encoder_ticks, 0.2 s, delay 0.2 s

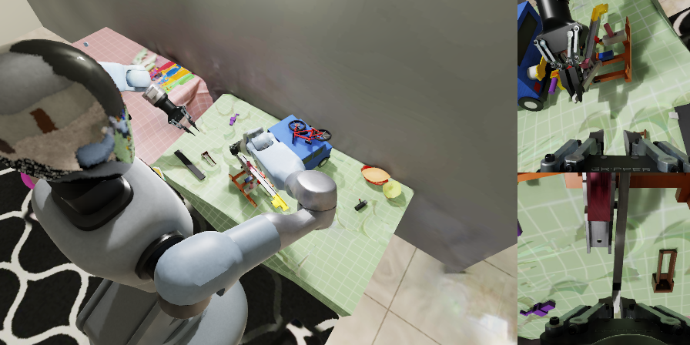R joints 14 79 -78 71 -111 20 15, 500 220 102, 12 69 -72, -98 18 1, 8. L joints -25 -11 88 -80 -31 -41 44, 426 343 163, 21 -72 -66, -91 11 -40, 21. Camera -15 -393 1122, 41 36 -84, 67 -75 0
2212,2951,1166,2857,787,2270,2220,8,1759,1924,3053,1140,1698,1585,2551,21

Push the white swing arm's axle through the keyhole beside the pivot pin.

2170,2971,1179,2811,749,2255,2239,2,1759,1922,3054,1141,1696,1584,2551,20
